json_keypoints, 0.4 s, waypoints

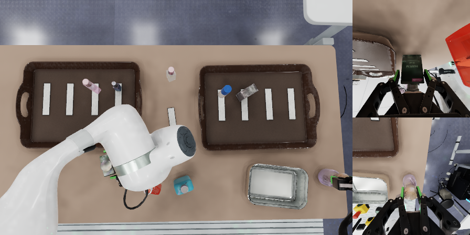R 355 -505 92, 1 0 -100, 0 -100 0, 42. L 400 196 58, -18 64 -75, -97 -26 1, 78. Camera 465 13 854, 10 -3 -99, 0 -100 3
{"right": {"points": [354.2, -505.2, 212.5, 355.1, -474.1, 92.5, 354.9, -536.1, 92.4]}, "left": {"points": [421.8, 119.0, 147.4, 353.2, 183.1, 58.1, 447.6, 208.7, 57.5]}}

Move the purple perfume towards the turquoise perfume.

{"right": {"points": [354.1, -505.4, 216.7, 355.0, -494.3, 96.8, 354.9, -516.4, 96.7]}, "left": {"points": [422.2, 118.9, 175.0, 353.8, 183.3, 85.9, 447.5, 208.7, 85.2]}}
